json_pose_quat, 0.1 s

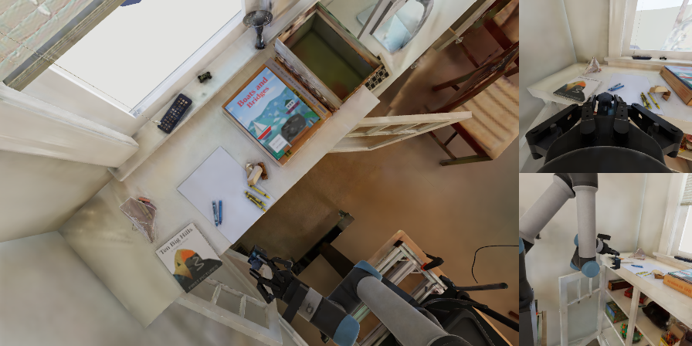R 544 224 500, 90 27 -35, 29 -96 0, 37. Camera 714 58 1227, 5 -4 -100, -68 -73 0
{"arm": {"position": [0.544, 0.224, 0.500], "rotation": [0.081, -0.813, -0.120, -0.564], "gripper": 0.037}}

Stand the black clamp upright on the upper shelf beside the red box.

{"arm": {"position": [0.544, 0.268, 0.436], "rotation": [0.089, -0.810, -0.126, -0.566], "gripper": 0.000}}
